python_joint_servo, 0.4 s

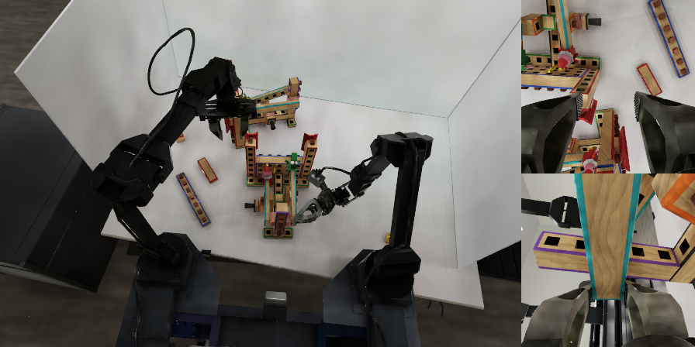R joints 9 37 45 68 90 -91, 153 -58 129, -53 85 -5, 13 2 -99, 31. L joints -21 2 2 -6 92 -27, 319 144 301, -12 -5 -99, -10 99 -4, 49. Camera -197 31 996, 50 3 -87, 7 -100 1
right.servo_j([0.151, 0.643, 0.777, 1.188, 1.563, -1.596])
right.gripper.move(0.031)
left.servo_j([-0.372, 0.028, 0.027, -0.099, 1.599, -0.477])
left.gripper.move(0.049)

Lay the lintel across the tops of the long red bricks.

right.gripper.move(0.000)
left.servo_j([-0.296, -0.029, 0.103, -0.082, 1.556, -0.421])
left.gripper.move(0.050)
